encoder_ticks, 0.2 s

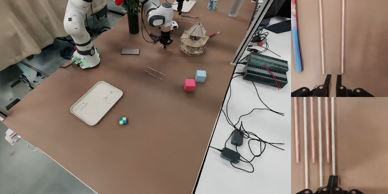R joints 40 34 5 -115 3 153 -49, 433 -83 17, 1 10 -99, 100 1 1, 3. L joints 48 -4 -71 -163 6 167 -36, 364 402 71, 12 6 -99, 14 -99 -4, 12. Camera 857 -1141 858, -30 50 -81, 87 49 -2
2502,2440,2099,744,2079,3792,1492,3,2591,1999,1245,191,2116,3947,1638,12

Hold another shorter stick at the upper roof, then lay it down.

2498,2446,2102,751,2083,3791,1485,0,2626,2048,1231,194,2189,3960,1597,13
